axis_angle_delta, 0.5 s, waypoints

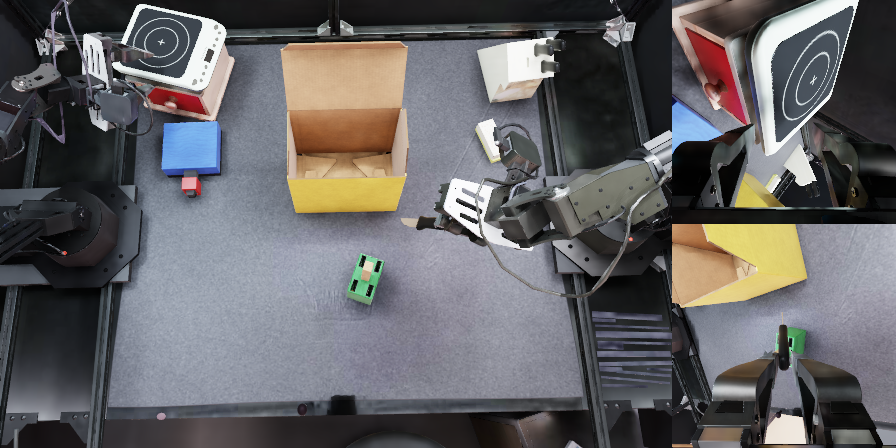R -55 -146 234, 23 43 -88, -25 -84 -48, 9. L 255 333 161, 53 -61 -59, 63 -18 75, 52. Camera -285 9 1010, 29 0 -96, -2 -100 -1

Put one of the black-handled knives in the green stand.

right position: -2.1 1.8 -1.6; rotation: 0.88 0.46 -0.12 3.9; gripper: 0.0
left position: 0.0 0.0 0.0; rotation: -0.60 0.74 -0.30 0.2; gripper: 5.3
